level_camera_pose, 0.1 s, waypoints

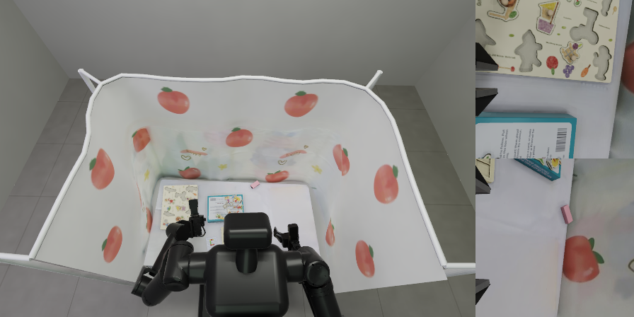R 266 1353 365, -13 59 80, 99 1 15, 86. L -211 1423 438, -7 88 48, 99 0 16, 20. Camera 1499, 1 86 51, 100 -1 0
R566838341487559580599501515086 L447856359493588548599500516020

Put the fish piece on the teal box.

R567838341487559580599502515086 L435857358493588547599500515020
